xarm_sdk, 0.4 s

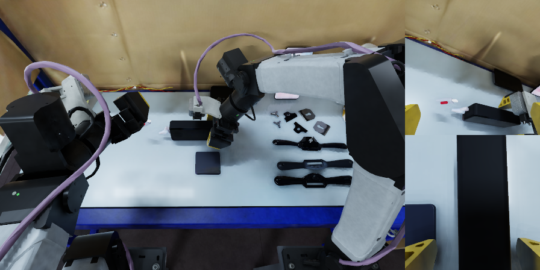R 326 20 38, -3 49 -87, 100 0 -4, 69. L 274 212 198, 90 -20 -38, 3 -85 53, 94. Camera -20 46 562, 54 -1 -84, -1 -100 0
right.set_servo_cartesian([325.6, 20.0, 38.3, -177.6, -29.2, 88.7])
right.set_gripper_position(621)
left.set_servo_cartesian([274.0, 211.9, 198.2, 125.7, -49.1, 48.6])
left.set_gripper_position(846)

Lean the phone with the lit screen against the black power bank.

right.set_servo_cartesian([327.3, -22.9, 101.2, -178.9, -29.1, 87.7])
right.set_gripper_position(630)
left.set_servo_cartesian([285.0, 179.2, 196.2, 126.3, -52.1, 48.5])
left.set_gripper_position(850)
